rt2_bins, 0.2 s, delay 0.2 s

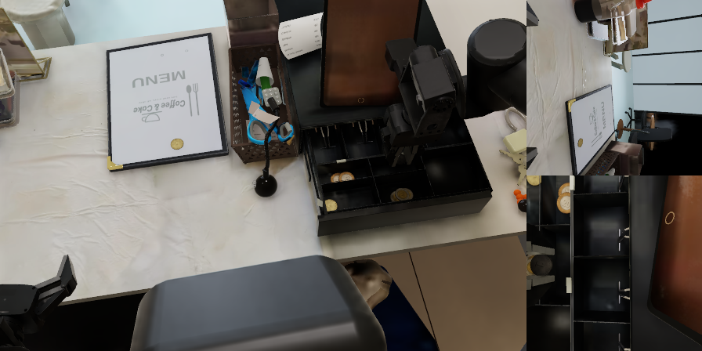R 442 -296 106, 0 0 -100, 0 -100 0, 22. L 338 317 146, 95 -15 -27, -15 -99 0, 107. Camera 7 -9 891, 48 -5 -88, -14 -99 -2

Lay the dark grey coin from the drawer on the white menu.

0 126 171 131 127 113 134 255 128 128 128 128 128 128 0
